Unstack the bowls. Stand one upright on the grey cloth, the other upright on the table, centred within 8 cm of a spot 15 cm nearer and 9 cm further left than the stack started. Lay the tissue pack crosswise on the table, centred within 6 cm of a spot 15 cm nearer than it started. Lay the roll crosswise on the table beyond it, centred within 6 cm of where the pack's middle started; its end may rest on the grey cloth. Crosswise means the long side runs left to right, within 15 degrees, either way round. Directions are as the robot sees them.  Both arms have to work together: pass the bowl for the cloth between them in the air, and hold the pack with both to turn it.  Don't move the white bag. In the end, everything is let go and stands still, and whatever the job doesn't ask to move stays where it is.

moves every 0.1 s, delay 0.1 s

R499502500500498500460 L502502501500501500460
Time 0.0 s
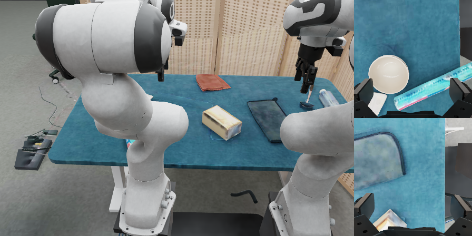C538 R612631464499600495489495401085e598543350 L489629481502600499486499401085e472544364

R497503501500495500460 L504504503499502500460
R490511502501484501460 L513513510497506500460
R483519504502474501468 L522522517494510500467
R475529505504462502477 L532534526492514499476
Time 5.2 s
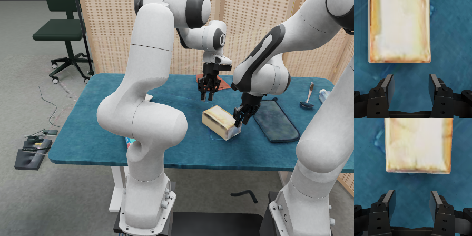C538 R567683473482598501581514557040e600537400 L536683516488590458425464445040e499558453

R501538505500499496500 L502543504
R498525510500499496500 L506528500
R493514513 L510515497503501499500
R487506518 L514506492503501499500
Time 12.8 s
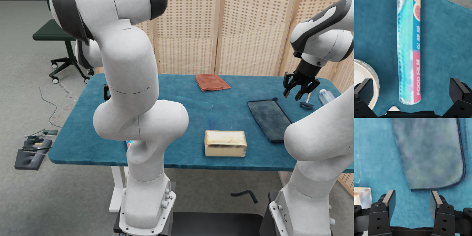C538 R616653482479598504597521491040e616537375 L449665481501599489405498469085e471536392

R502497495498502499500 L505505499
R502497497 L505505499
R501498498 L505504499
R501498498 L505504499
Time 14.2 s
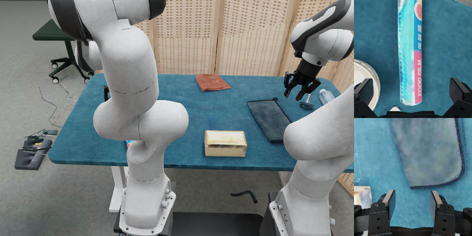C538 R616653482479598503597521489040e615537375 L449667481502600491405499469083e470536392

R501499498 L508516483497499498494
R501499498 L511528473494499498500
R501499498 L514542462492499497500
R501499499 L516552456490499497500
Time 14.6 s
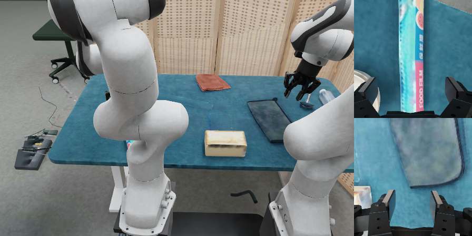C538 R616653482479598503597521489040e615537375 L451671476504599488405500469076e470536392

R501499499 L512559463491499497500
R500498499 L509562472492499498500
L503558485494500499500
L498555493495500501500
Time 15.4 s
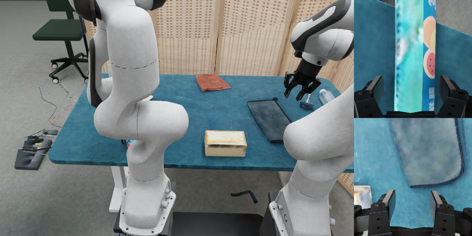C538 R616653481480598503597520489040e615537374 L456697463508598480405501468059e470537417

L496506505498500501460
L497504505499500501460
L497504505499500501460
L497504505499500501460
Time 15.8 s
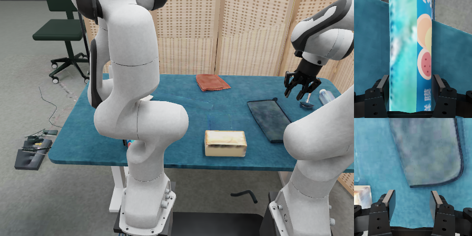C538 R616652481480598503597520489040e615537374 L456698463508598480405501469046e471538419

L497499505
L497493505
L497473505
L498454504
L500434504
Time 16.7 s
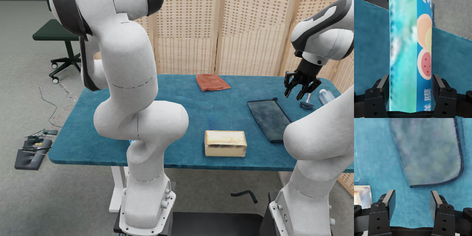C538 R616652481480598503597520489040e615537374 L458679466509598480405502468046e469536395

L566479517498475501490
L580490521497471501490
L586496522496469501490
L586498526496468502490
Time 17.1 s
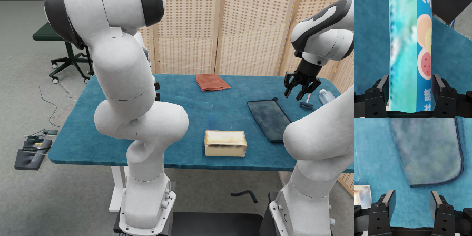C538 R616653481480598503597520489040e615537374 L476672471514598483415503447046e470537388

L584500530497467502490
L584501533497467502490
L585503535497467502490
L586504535497467501490
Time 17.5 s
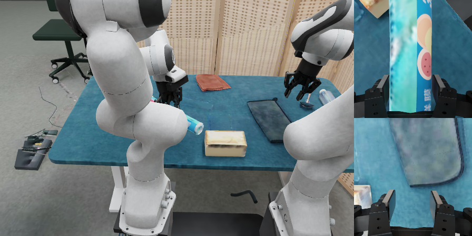C538 R616653481480598503597520489040e615537374 L501670478519598488436503423046e473536394

L588504536496467501490
L590505535496467501490
L591506536496467501490
L589514534497468500490
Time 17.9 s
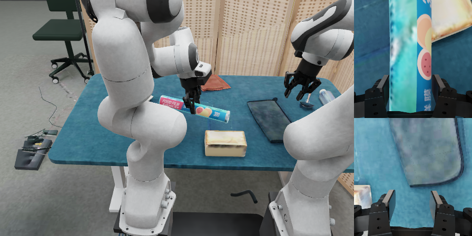C538 R616653481480598503597520489040e615537374 L525670486521598494463503407046e480536404

L586522533497470499490
L569538526497476499490
L553550520496482499490
L534560514496488500490
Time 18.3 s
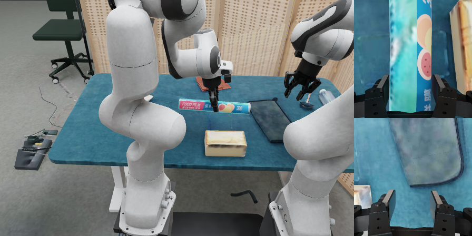C538 R616653481480598503597520489040e615537374 L546674494522597500489503401046e489538417

L521564509497492500490
L516560507497495499490
L515554505498497499490
L515539505
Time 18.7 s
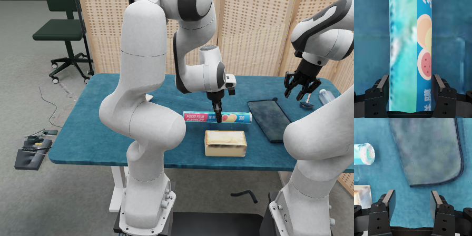C538 R616653481480598503597520489040e615537374 L549691495521598501497501400046e498544431

L514526506
L514514506
L513507505499500497490
L500500500500500500490
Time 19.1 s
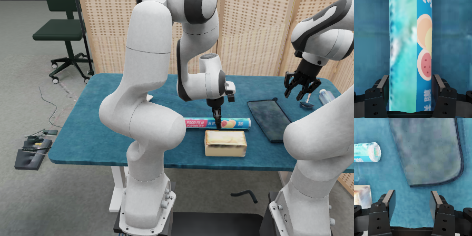C538 R616653481480598503597520489040e615537374 L549698496520598501497501400046e501548437

L500500500
hold
hold
L502500498
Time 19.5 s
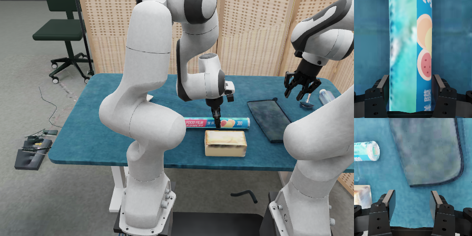C538 R616653481480598503597520489040e615537374 L548698496520598501498502400046e501548437

L503500498
L503500498
L503500498500501500526
L503501498500501500526
L503500498500501500526
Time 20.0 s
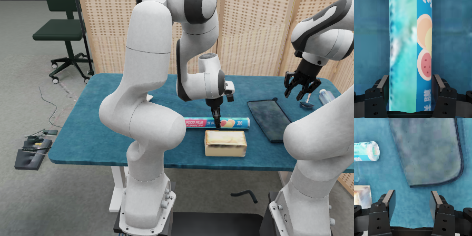C538 R616653481480598503597520489040e615537374 L548698496520598501498502400053e501548437

L503499498500501500519
L503489498500501500511
L503479498
L502460497
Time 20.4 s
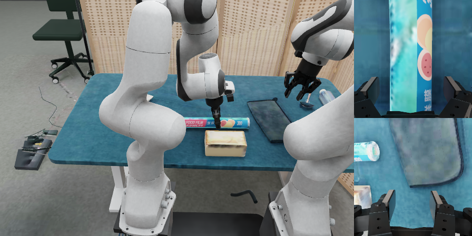C538 R616653481480598503597520489040e615537374 L548697497520598502497503400072e500547435

L502445495
L494444494497503501500
R499501500 L485448494496506502500
R488500501500505500500 L463461498495516505460
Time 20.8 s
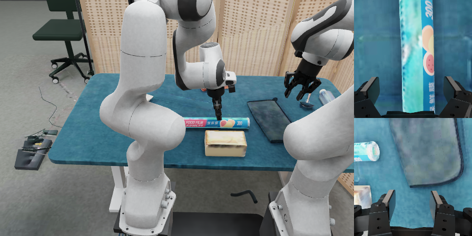C538 R616653481480598503597520489040e615537374 L549685499520598503494504400072e496543429

R477499503500509500500 L444473502494525507460
R453497505500518501500 L427479507493535509461
R432495507500525501500 L417482512492540510470
R415494507500531502500 L414481515492543511479
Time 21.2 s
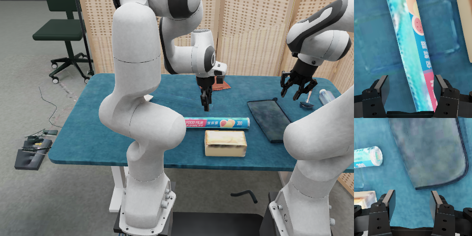C538 R608652483482598506595519475040e613537374 L530676501511599494464498407042e488539422

R408493507500534502500 L416481517492545511488
R407493506500536502500 L419484517492545510500
R408494506500537502500 L421488517492544510500
R410494507500537502500 L434494514493537509500
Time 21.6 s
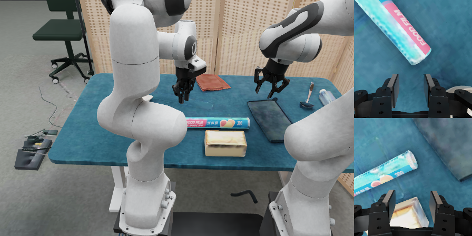C538 R585651485484598511584520449040e610537373 L507672505498599488431489428029e484538422

R411496508499537502500 L446499512494530508500
R419498509499534502500 L468502508494519505500
R425499512498531502500 L483504505495511504500
R446500512498522502500 L493503503496506503500
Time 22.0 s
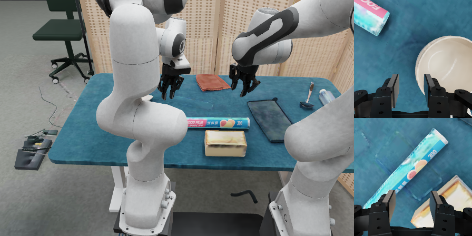C538 R557648486489598519558522421040e603536375 L491672508487598487414483452029e482538422

R465501512498515501500 L496503503496503502500
R484502511498509500500 L497502503496502502500
R494502510498505500500 L498501503497501502500
R498502508499503499500 L498501503497500502500
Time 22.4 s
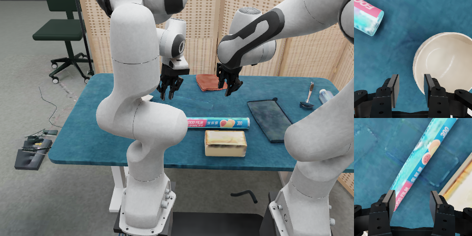C538 R549648487490598519548521415040e600536379 L490672509486598487413482454029e482539423

R498502506 L498501503497500502500
R497501505 L498501503497500502500
R496501505 L498501503497500502500
R496501505 L498501503497500502500
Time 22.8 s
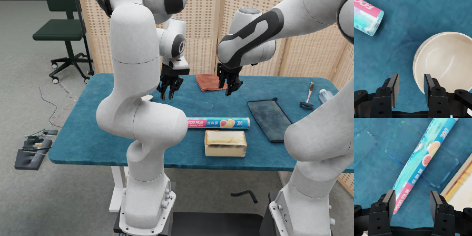C538 R549648487490598519547521414040e599536380 L490672509486598487413482455029e482539423

R496501505 L498501503497500502500
R496501505 L498501503497500501500
R496501505 L499501502
R496501504
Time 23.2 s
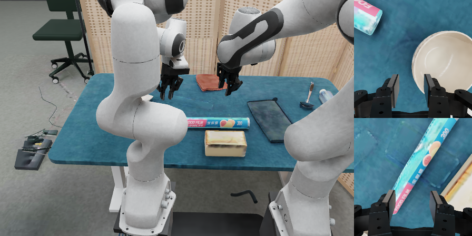C538 R549648488490598519547521414040e599536380 L490672509485598485413480455029e482539424

R498501503
hold
hold
hold
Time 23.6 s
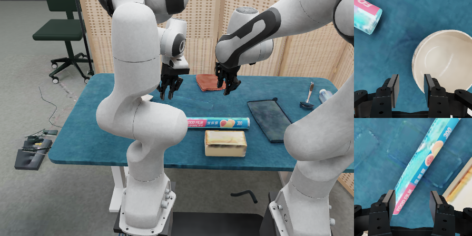C538 R548649489491598519546521414040e598536382 L490673509485598485413480455029e482539425

R501499498
R501499498
R501499498
R501499498
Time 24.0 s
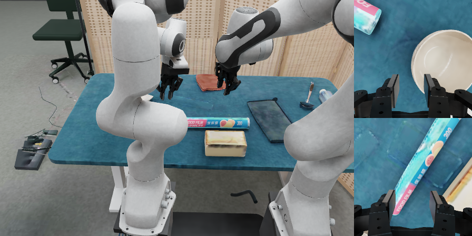C538 R548649489491598519546521414040e598536382 L490672509485598484413479455029e482539425

R501499498
R501499498
R501499498
hold
hold
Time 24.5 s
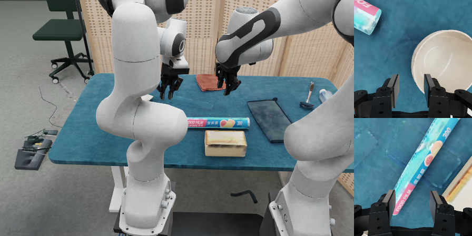C538 R548649489491598518546520414040e598536382 L490672509485598484413480455029e482539425

hold
L500501499
L500502499
L498509498
L497517497
L495526495
L494534494502500500500
L494537495503500499500
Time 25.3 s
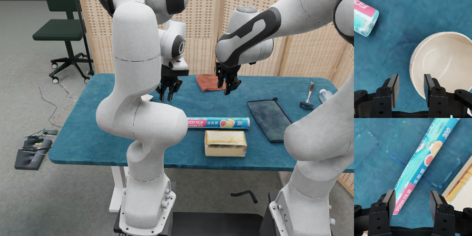C538 R548648489491598518546520414040e598536381 L489675508485597483413479455029e483540427

L494535496503500499500
L495526498503500500500
L496518500503500500500
L497512502504500500500
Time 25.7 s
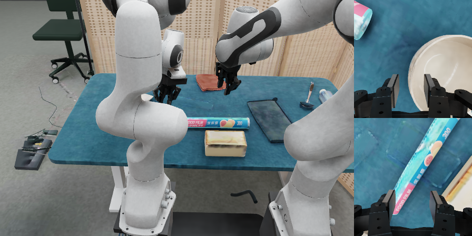C538 R548648489491598518546520414040e598536381 L488684506485597483413479455029e483542431

L498508502504500500470
L498506502504500500470
L498505502503500500474
L498505502503500500483
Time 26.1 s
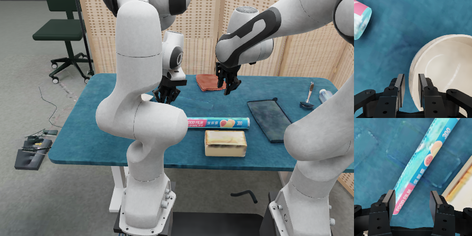C538 R548648489491598518546520414040e598536381 L488685506486597483413479455013e484542432

L498505502503500500492
L498505502503500500500
L498505502503500500500
L498505502503500500500
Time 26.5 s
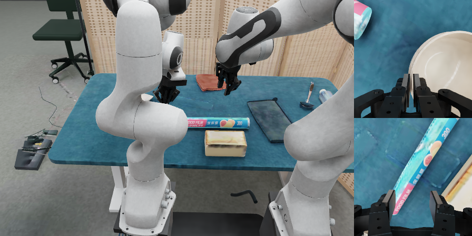C538 R548649488491598518546520414040e598536381 L488685506486597483413479455005e484542432

L498505502503500500496
L497504501
L497504501
L497504500
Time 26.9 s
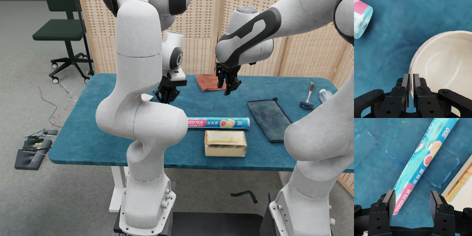C538 R548649488491598518546520414040e598536381 L488685507486598484413480455005e484542432

L497501500
L497499500
L497491500
L497484500
L498481500
L498480499
L498482498
L498485496
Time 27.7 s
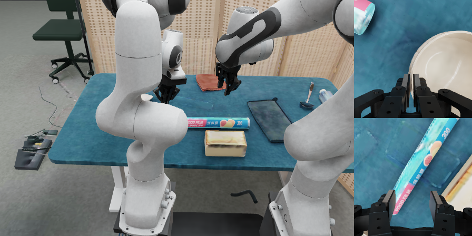C538 R548649488491598518546520414040e598536381 L488683508487598486413482454005e483541431

L497488494
L497490493
L497490493
L497490493
L497490494
L497490494
L497490494
L497490494
L497490494
L497490494
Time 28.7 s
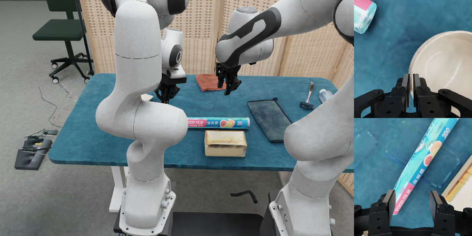C538 R548648488491598518546520414040e598536381 L488682508487598486413482454005e483541429

L498492495
L499495497
L500498497
hold
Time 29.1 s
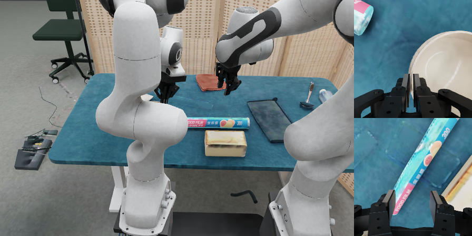C538 R548649488491598518546520414040e598536381 L487680507486598486413481454005e482540428

hold
hold
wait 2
L501496500
L501492500
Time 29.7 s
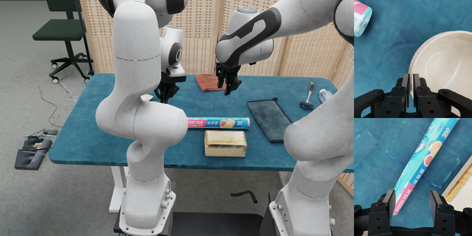C538 R548649488491598518546520414040e598536381 L487680507486598486413481454005e482540427

L501477501
L502463501
L509456504501492500496
L517453506501486500496
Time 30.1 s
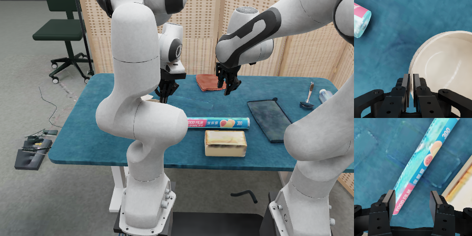C538 R548649488491598518547520414040e598536381 L487673506486598485414480453005e481539423

L532465509501472500496
L547477510501461499496
L557489512500452499496
L562496514499448499496
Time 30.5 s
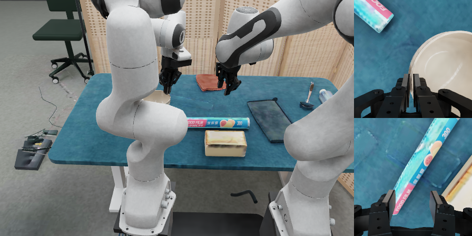C538 R548649488491598518546520414040e598536381 L493663507489598484429481432005e481537418

L563499516498445500496
L563501519498444500496
L563501520498444499496
L563501520498444499496
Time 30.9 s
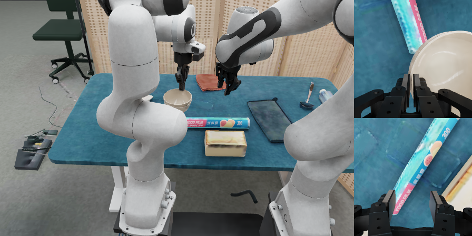C538 R548649488491598518546520414040e598536381 L512660510500598482481482403005e483538421

L561500519498446499496
L559500519498447499496
L549502518499458499496
L539504517500468498496
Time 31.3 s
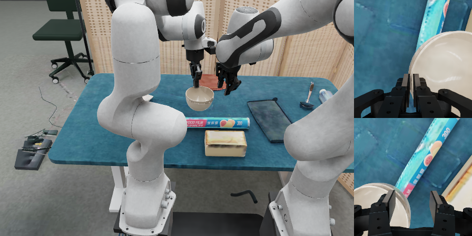C538 R548649488491598518546520414040e598536381 L524658512508598482525481405005e486539423

R499502501 L527506515501480498496
R499504501 L518507514501488498496
R498515503 L513507512501493498496
R497526505 L512507512501495498496
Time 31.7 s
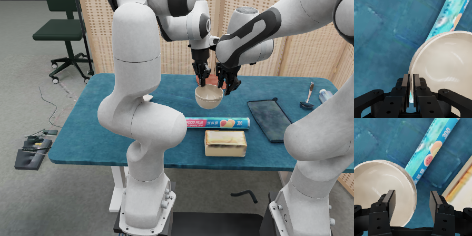C538 R548649488491598519546521414040e598536382 L530657513510598484543481412005e487539424

R496536507 L512507511501496497496
R494543509 L512507511501497497496
R494536508 L512507511501497497496
R494528507 L512507511501497498496
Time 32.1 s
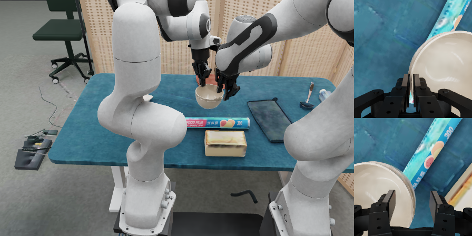C538 R548657489490598519547521414040e597536387 L530657513511598484544481412005e487539424

R495517506499501500460 L512507512501497498496
R496508506499501500460 L512507512501497498496
R496503505500501500464 L511507511501498498496
R497501505500501500473 L511507511501498498496
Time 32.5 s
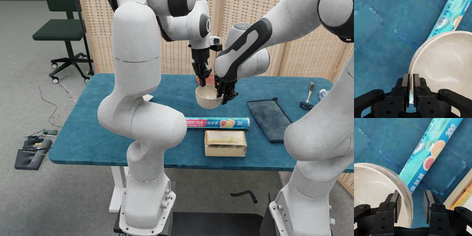C538 R548662490490598519547521414023e595536392 L530657513511598484545481413005e487539424

R498503503499501499482 L510507512501498498496
R499503502498501499488 L509507512501497498496
R499503502498502499488 L509507512501497498496
R499503502498502500488 L509507512501497498496
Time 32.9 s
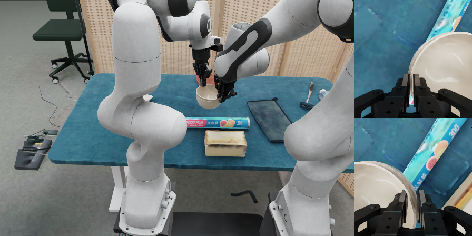C538 R547661490490598519548522415012e595536392 L531657513511598484544481412005e487539424

R499503502 L509507512501497498496
R499503502 L509507512501497498496
R499503502 L508507511501497498496
R499503502 L507506510501498498495
R499502503 L504504509
